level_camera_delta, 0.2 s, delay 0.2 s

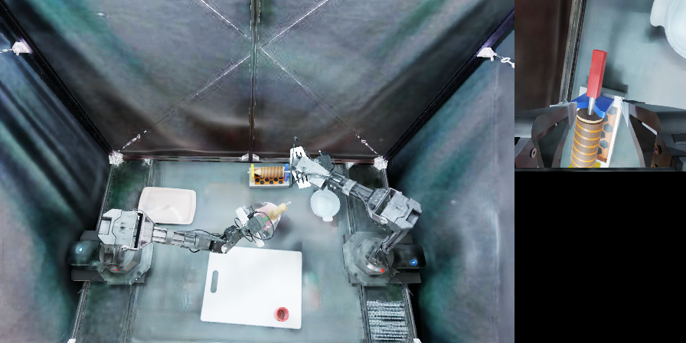R 196 1115 530, 6 94 33, 20 31 -93, 41. L 87 1072 343, 77 25 58, -55 -21 81, 61. Camera 1253, 3 90 43, 100 -4 0

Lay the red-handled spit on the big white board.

R511521517498518501499 L500498500500500499500
